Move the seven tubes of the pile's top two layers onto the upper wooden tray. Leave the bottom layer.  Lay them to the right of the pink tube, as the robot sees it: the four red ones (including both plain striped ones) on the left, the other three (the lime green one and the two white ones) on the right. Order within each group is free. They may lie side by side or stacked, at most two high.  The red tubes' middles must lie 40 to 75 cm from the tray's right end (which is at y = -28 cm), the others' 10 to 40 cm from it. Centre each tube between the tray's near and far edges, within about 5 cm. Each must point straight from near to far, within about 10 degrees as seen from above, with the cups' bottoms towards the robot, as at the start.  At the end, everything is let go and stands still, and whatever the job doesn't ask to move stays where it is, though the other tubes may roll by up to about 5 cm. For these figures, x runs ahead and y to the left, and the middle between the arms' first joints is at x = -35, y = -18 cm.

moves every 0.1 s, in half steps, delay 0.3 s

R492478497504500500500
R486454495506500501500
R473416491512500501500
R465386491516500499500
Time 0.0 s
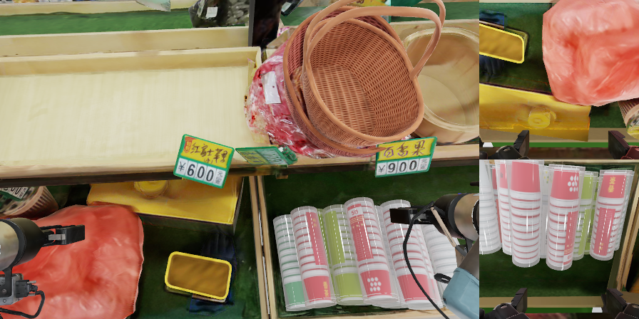C554 R593658330495587548400498493088 L410655317497586550400500493088

R451356489522502500500
R443338489524502500500
R433326490526502500500
R445364491520500500500
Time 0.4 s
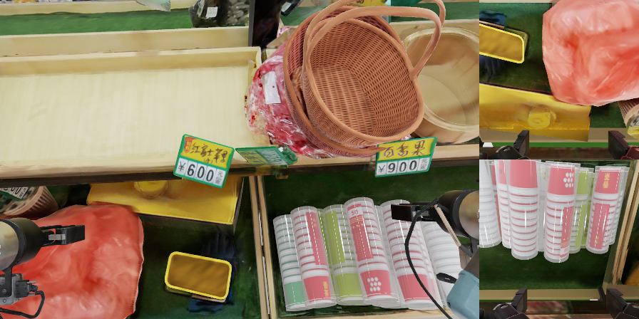C554 R590650330495585552400498493088 L410655317497586550400500493088

R440360492522500500500
R434356494522500500500
R426342497524500500500
R416332498526500500500
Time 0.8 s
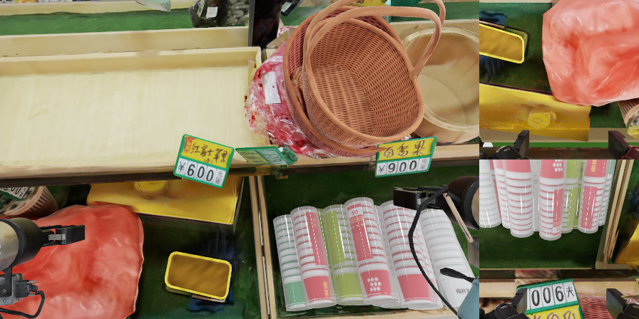C554 R583629328495579561400499493088 L410655317497586550400500493088

R434370500520500502500
R432366502520500502500
R425364505520500502500
R415350506522500500500
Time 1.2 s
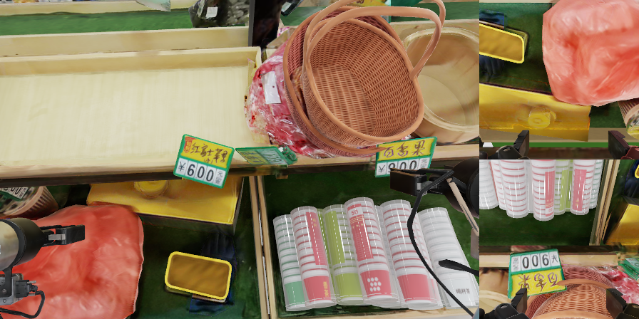C554 R575613328495574567400500493088 L410655317497586550400500493088

R405340509524500500500
R423374507520500502500
R419372509520500502500
R415370512522500502500
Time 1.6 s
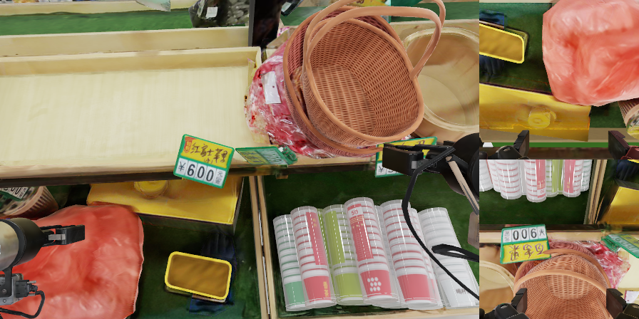C554 R566597328495568573400500493088 L410655317497586550400500493088

R404360515522500502500
R404362517522500502500
R406368515522500502500
R429402511516500501500
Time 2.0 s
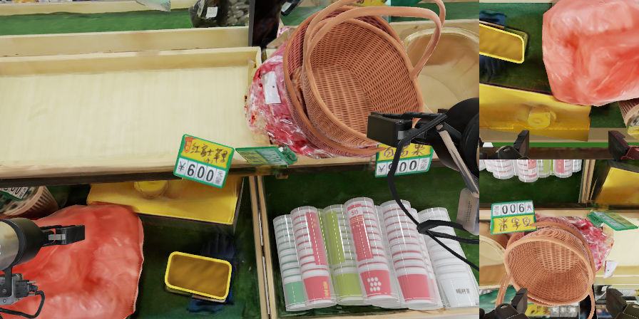C554 R556581330495561579400500493088 L410655317497586550400500493088

R451434507510500501500
R472462503506500501500
R486482503
R494490501
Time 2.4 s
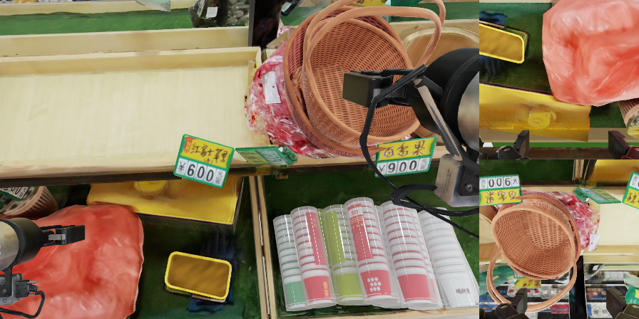C554 R545565332494554584400500493088 L410655317497586550400500493088

R498496502
R498496500
hold
hold
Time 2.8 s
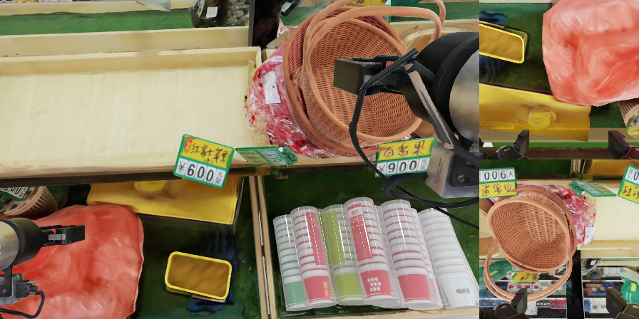C554 R543563332494553584400500493088 L410655317497586550400500493088

L510502505
L534510521496500498500
L573522541494500497500
L623538562490500495500
L674550576488500497500
L724560579486500497500
L685550559490500499500
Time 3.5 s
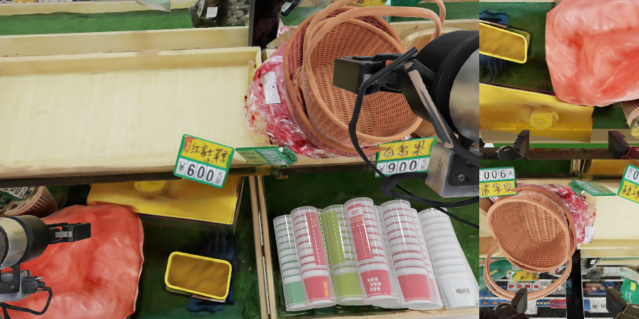C554 R543562332494553585400500493088 L415657320497587549400501493088

L714554548492500499500
L738558530494500501500
L693546520
L717552504
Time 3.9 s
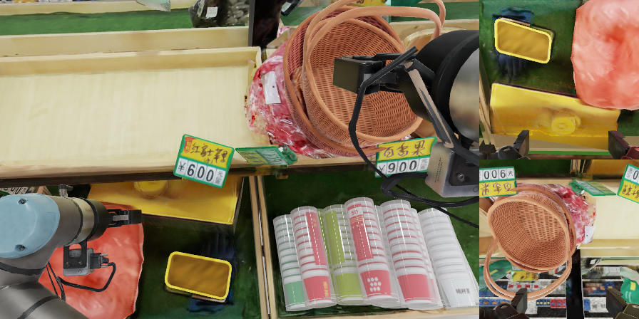C554 R543562332494553585400500493088 L435662328498589545400502493088

L722554489
L729554473502500502500
L712550466
L668538465
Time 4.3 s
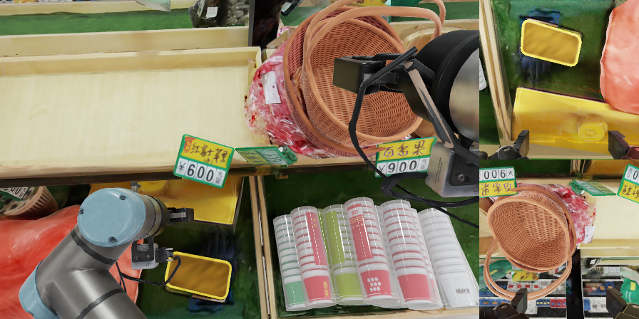C554 R543562332494553585400500493088 L464670331498590543400501493088

L613526472
L566514482
L535508491
L516502496
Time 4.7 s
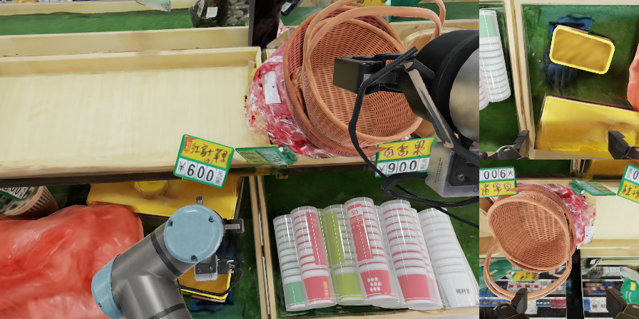C554 R543562332494553585400500493088 L486675328497590543400500493088

L508500499
L504500498
hold
hold
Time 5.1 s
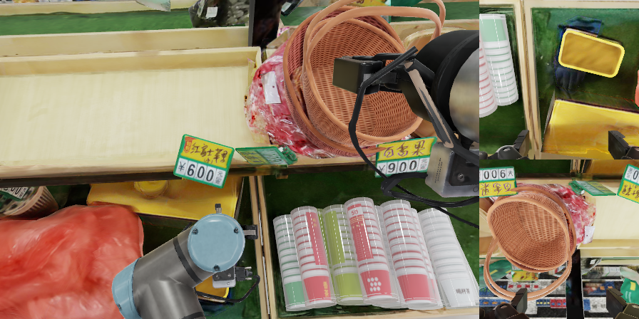C554 R543562332494553585400500493088 L491676326497590543400500493088

hold
L514498503
L549494513500502500500
L606492526498504500500
L671494538494504499500
L739504548492506499500
L703508539494504499500
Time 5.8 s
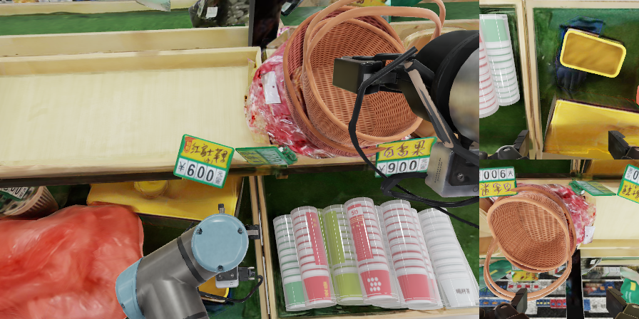C554 R543562332494553585400500493088 L495676327497590543400500493088

L743526539492504499500
L778550534492504499500
L727546525492504499500
L759572518492504499500
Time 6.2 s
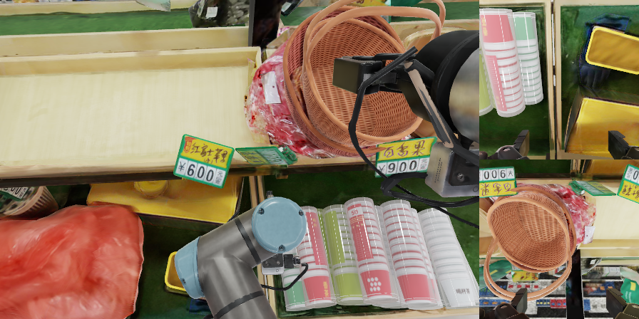C554 R543562332494553585400500493088 L520676332498591541400500495088

L774598509492504499500
L721584504494504499500
L729604497492504499500
L718614490492504499500
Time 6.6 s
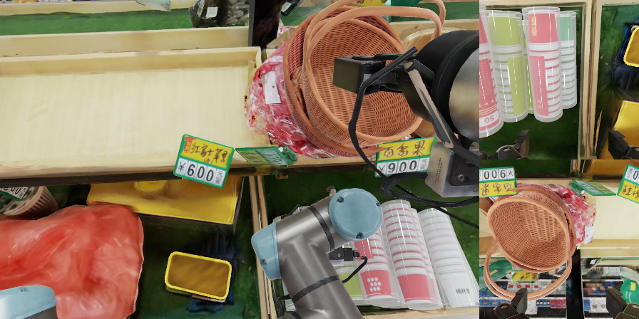C554 R543562332494553585400500493088 L550683335499593538400500497088

L702614485494502499500
L664600485
L612570486
L567544492
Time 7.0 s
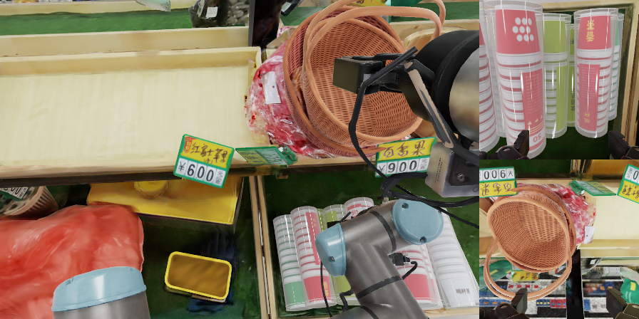C554 R543562332494553585400500493088 L578695335499594535400500498088

L535524495
L518512498
L508506499
L504502498
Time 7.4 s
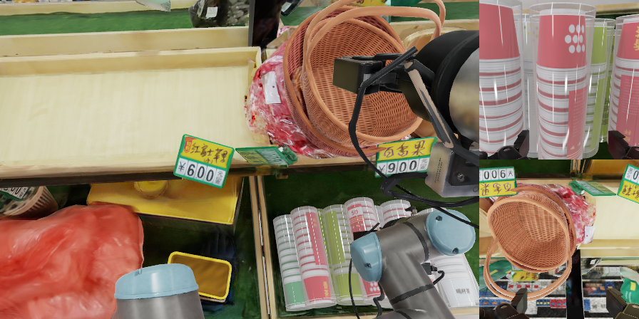C554 R543562332494553585400500493088 L590704333499594534400500499088

L504502500
hold
L502512502498502500500
L500524502
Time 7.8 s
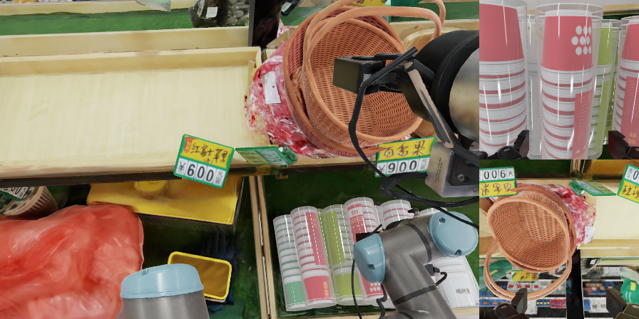C554 R543562332494553585400500493088 L591704333499594534400500499088

L500536504496502500500
L496546504
L495550506496500502500
L495552506
L495542506496500502500
L498542504
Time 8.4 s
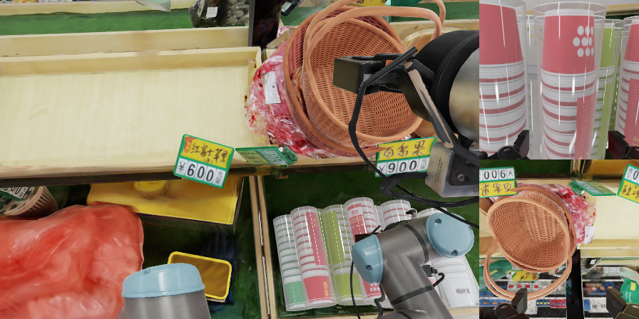C554 R543562332494553585400500493088 L591708333500594533400500499088

L498544504
L498546504
L498550504
L498544502
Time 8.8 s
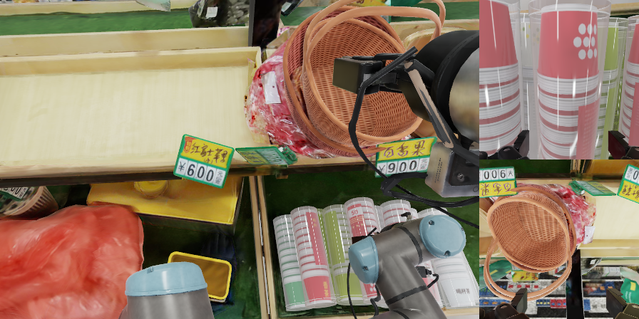C554 R543562332494553585400500493088 L591713334499595532400500499088

L498544502
L500546502
L500540502
L500530502
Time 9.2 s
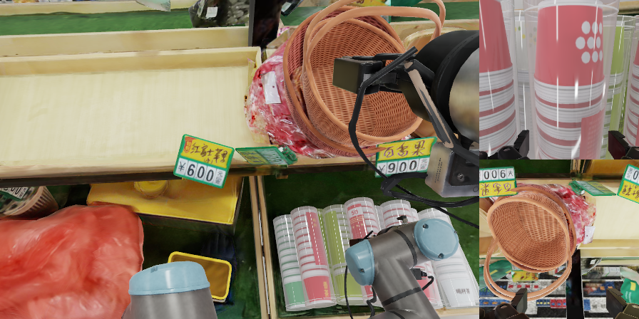C554 R543562332494553585400500493088 L591718334499595531400499499088

L498520502
L498510502500500500460
L498504502500500500460
L498482502500500500460
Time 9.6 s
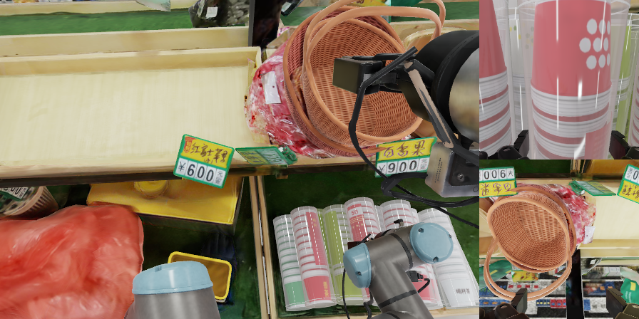C554 R543562332494553585400500493088 L591722334499595531400499499088

L500464502
L492432497500498498460
L488402495500498496460
L465376483501498492460
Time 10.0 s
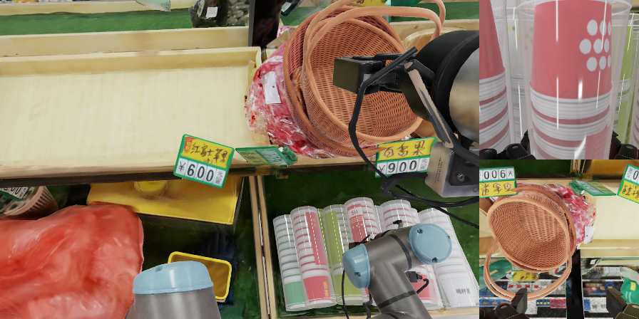C554 R543562332494553585400500493088 L591722334499595531400499499077

L443364469501498488460
L416360456501498484490
L396364448502498480490
L414398458501498484490
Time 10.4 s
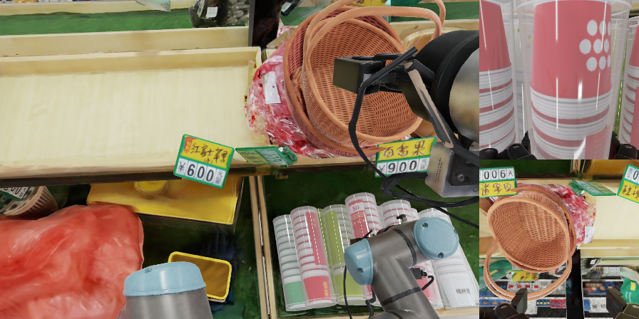C554 R543562332494553585400500493088 L589711333501595531400501499076

L406402457504498482490
L398404456504498482490
L382398453506498482490
L370392452506498480490
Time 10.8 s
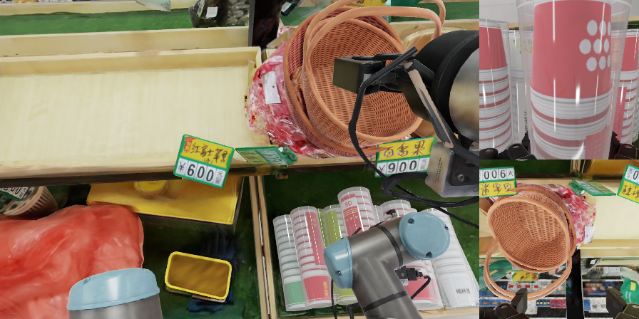C554 R543562332494553585400500493088 L579697328506595532400507498076

L360390453506498480490
L391416466505498484490
L389418468505498486490
L384416469507498487490
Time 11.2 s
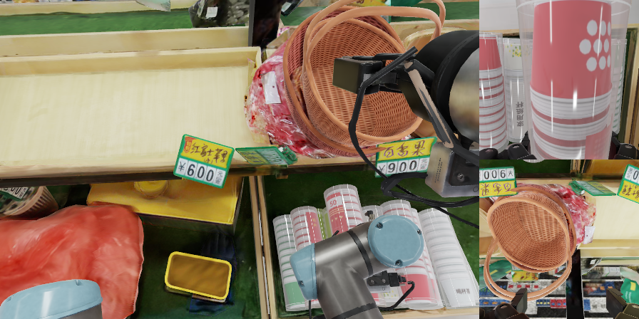C554 R543562332494553585400500493088 L565686322512593534401514497076

L370408470507498485490
L358400471509498485490
L350396472509498485490
L383420481509500489490
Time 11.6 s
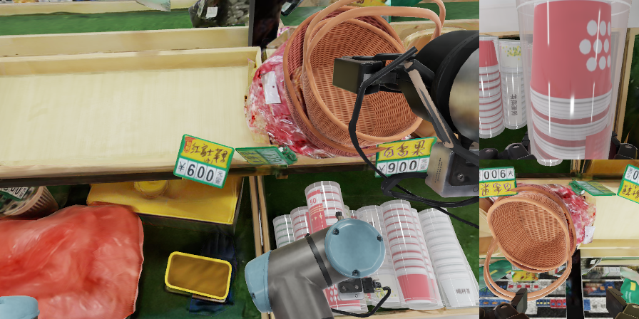C554 R543562332494553585400500493088 L550673317519591537402521497076

L381420483509500491490
L377420485509500491490
L365410487511500491490
L352402490511500491490
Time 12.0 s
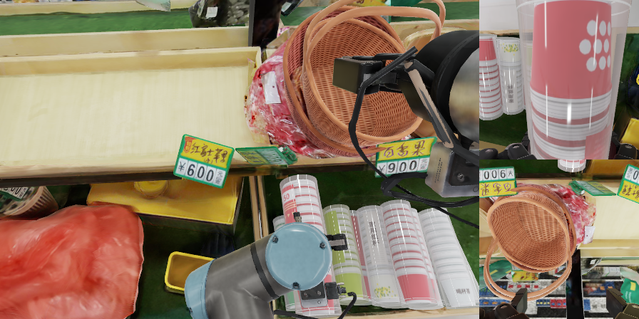C554 R543562332494553585400500493088 L534662314524589540404527498076

L346398494513500491490
L380422495511500493490
L378420497511498493490
L375418500511498495490
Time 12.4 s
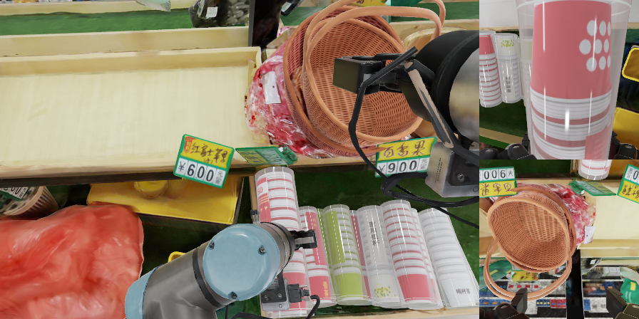C554 R543562332494553585400500493088 L520653313527586543405530499076

L363410503513500495490
L361406507513500495490
L363406509513500495490
L397430506510500497490
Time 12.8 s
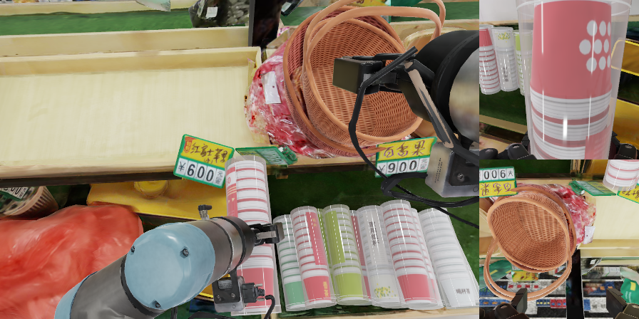C554 R543562332494553585400500493088 L505643312529583547405533500076

L431452504506500497490
L460472502
L480484500
L490492501
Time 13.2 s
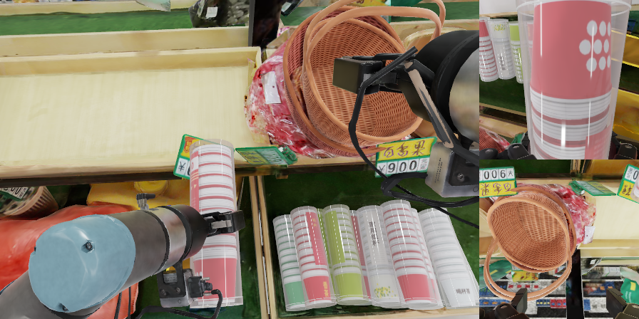C554 R543562332494553585400500493088 L489633313530581551406534501076

L494494499
L496496500
L498496500
hold
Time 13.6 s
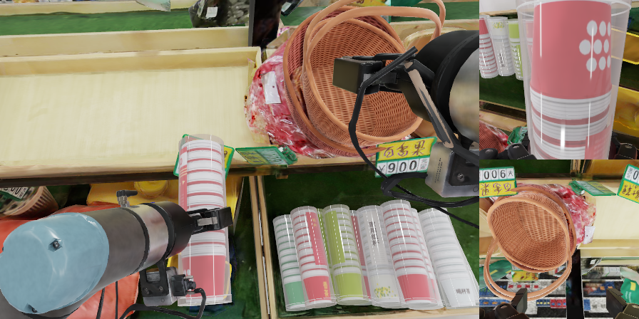C554 R543562332494553585400500493088 L486630314531580552406535502076

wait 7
L497500508502500502490
L491494527503498506490
L478488560507496513490
L460480601512494521490
L436474645515490530490
L405472684517488538490
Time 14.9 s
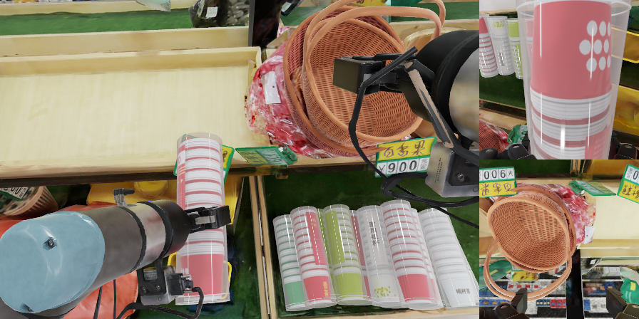C554 R543562332494553585400500493088 L485629315530580552406534502076

L369472721516486546490
L387480678511488537490
L351486697508488543490
L310496711504486549490
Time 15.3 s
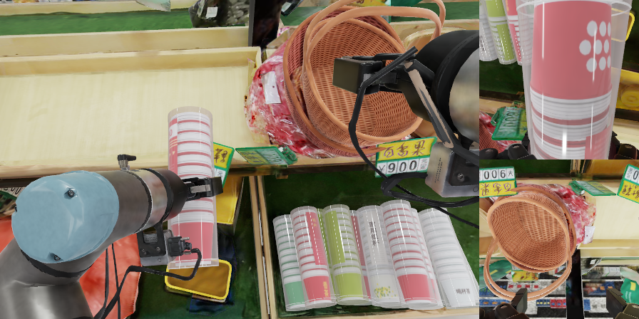C554 R543562332494553585400500493088 L478627330519579558403524500076

L340500670502488540490
L290508687500486546490
L339508636499490534490
L283518653494488540490
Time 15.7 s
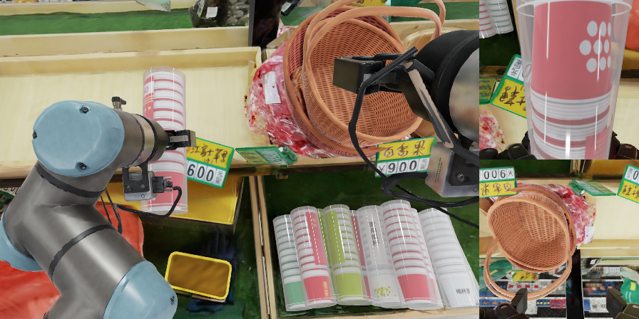C554 R543562332494553585400500493088 L461624354502579562400506496076

L331516613495492530490
L269526627490488537490
L321522594491492529490
L259534604487488535490
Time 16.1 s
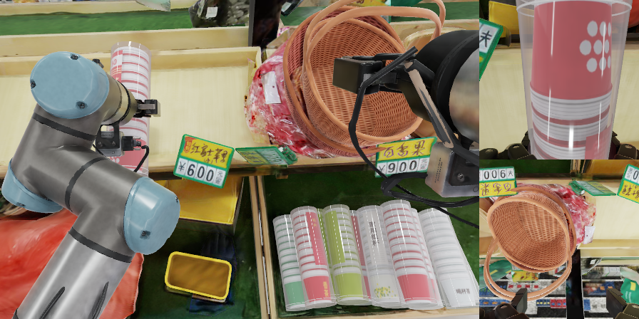C554 R543562332494553585400500493088 L439625373486578561401489491076

L312528575489492527490
L258540578485490531490
L218548570481488534490
L266542555483490527490
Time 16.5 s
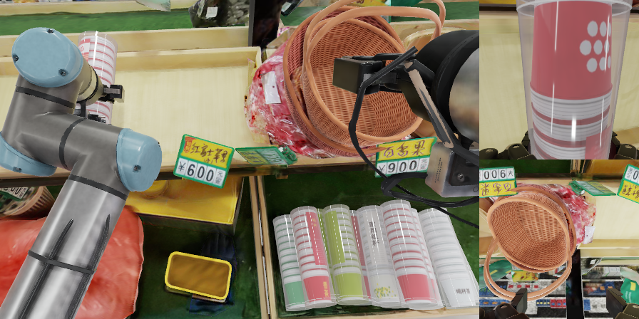C554 R543562332494553585400500493088 L414628386473577557404475487076

L247548543481490528490
L254550527480490524490
L269548517480490522490
L312540509484492517490
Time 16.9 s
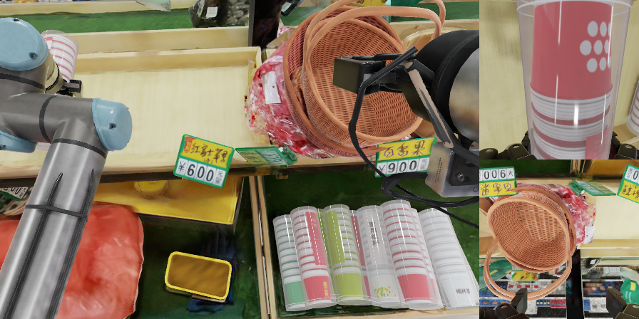C554 R543562332494553585400500493088 L382633396459576550409461485076

L371528504489494511490
L424518501493498507490
L460510500
L482506500
